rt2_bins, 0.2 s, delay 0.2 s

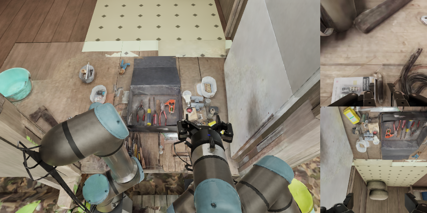R 146 -164 566, 86 -10 -50, 9 100 -5, 87. L 339 385 18, -1 38 -93, 100 1 0, 25. Camera -145 -39 1086, 54 1 -84, 0 -100 -1

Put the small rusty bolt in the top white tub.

0 128 128 128 128 128 128 1 128 128 128 128 128 128 182
